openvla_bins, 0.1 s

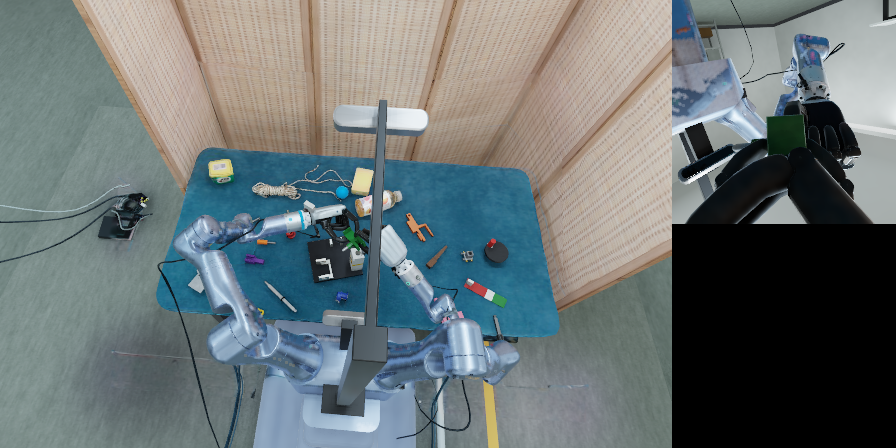R 65 47 1116, -90 9 42, -36 -70 -62, 26, tips -30 99 110, -51 119 133, -52 87 95, -55 85 65, -70 83 53. L 45 39 1130, 64 69 -33, 76 -63 15, 28, tips 21 100 115, 44 119 138, 38 76 82, 48 74 63, 62 70 51. Camera 1297, 2 -47 -88

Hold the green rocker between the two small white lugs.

128 128 128 128 128 128 0 128 128 128 128 128 128 128 128 128 128 128 128 128 128 128 128 128 128 128 128 128 0 128 128 128 128 128 128 128 128 128 128 128 128 128 128 128
